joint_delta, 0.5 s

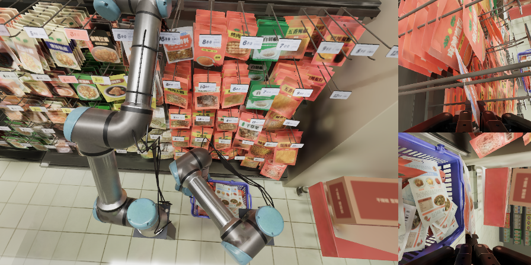R joints 130 5 86 -121 -127 -110, 237 -96 419, -14 -90 -41, -6 -41 91, 2. L joints 83 -65 30 -76 -111 -92, 680 216 1462, 29 -40 -87, -94 7 -35, 11. Camera -129 43 1941, 53 1 -85, 5 -100 2

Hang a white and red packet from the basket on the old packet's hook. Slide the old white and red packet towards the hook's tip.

R501495504502501501499 L498487495550498498499
